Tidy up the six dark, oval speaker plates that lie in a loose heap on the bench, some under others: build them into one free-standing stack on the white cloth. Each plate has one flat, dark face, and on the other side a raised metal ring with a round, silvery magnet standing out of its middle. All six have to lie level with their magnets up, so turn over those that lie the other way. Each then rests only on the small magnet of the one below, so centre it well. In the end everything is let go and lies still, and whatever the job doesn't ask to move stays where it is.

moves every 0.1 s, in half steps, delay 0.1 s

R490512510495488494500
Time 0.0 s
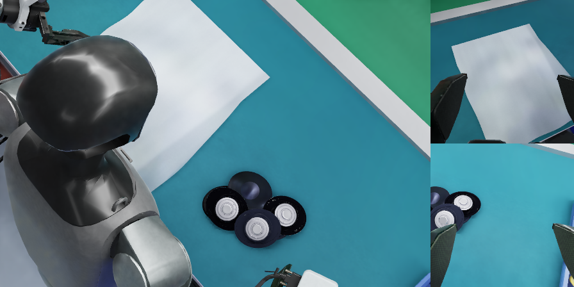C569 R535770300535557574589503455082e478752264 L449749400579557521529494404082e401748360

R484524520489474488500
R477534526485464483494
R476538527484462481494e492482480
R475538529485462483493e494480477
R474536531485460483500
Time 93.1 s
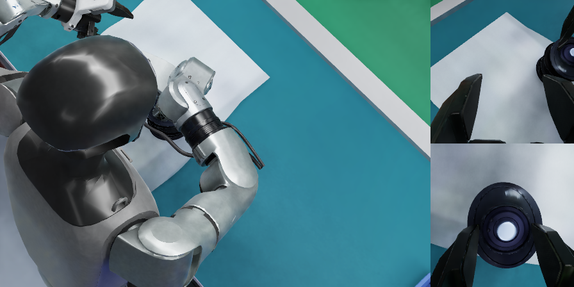C569 R477789373468593518553502585043e505739328 L467769403580560493492499400054e398731371

hold
hold
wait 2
R500504500
R501506503
R499506502
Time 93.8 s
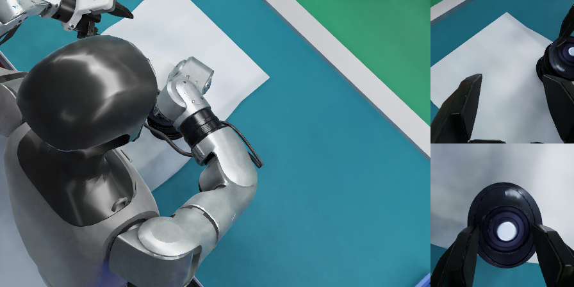C569 R477790374469593518553501585043e505739328 L467769403580560493492499400054e398731371

R498504499
R498502499500500500514
hold
hold
R498502499499500502492
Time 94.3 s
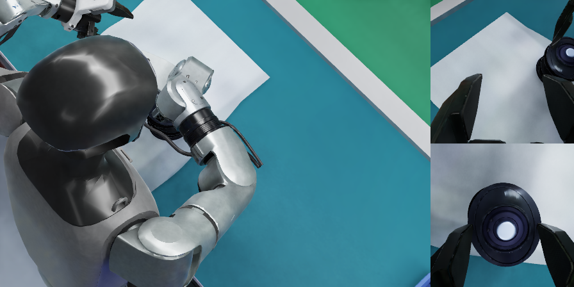C569 R477790374470594518553500585055e505739328 L467769403580560493492499400054e398731371

R498502499499500502491
R498500499500498500494
hold
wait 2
R500486500502500501508
R500472500502500501508
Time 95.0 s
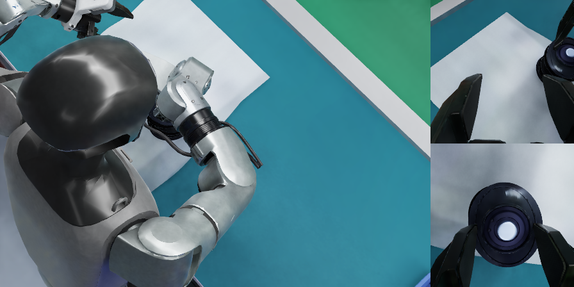C569 R477790374470594518553501585048e505739328 L467769403580560493492499400054e398731371

R499460502502500501505
R499456502
R498472499
R498484499
R500494500
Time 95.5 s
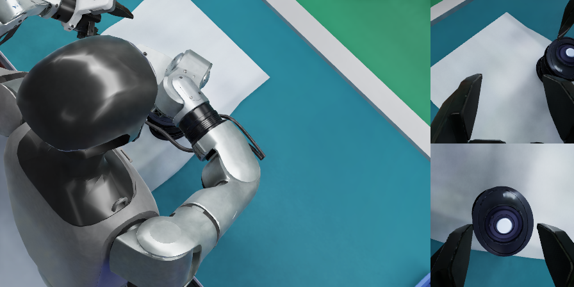C569 R477784374470593519552499585054e506737329 L467769403580560493492499400054e398731371

R502496501
R502496501
R502496501
R500496500
hold
hold
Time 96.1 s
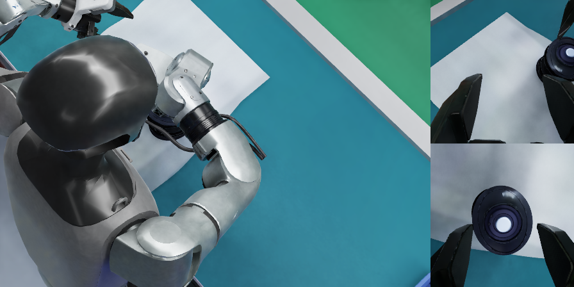C569 R477784375470593519552499585054e507736329 L467769403580560493492499400054e398731371

hold
hold
R517482483504504508500
R532466464510506517500
R547444443517508529500
R543430435523508533500
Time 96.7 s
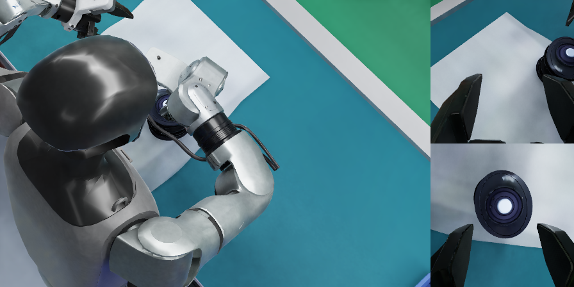C569 R482781370466591523556500583054e512737323 L467769403580560493492499400054e398731371

R540428438523508533500
R532432447521504529500
R517456473515500517500
R504476491509498508500
R494492501
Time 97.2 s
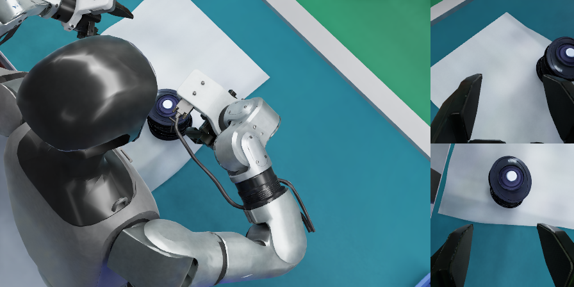C569 R490769360451580536561501579054e521740305 L467769403580560493492499400054e398731371

R497500501
hold
hold
hold
hold
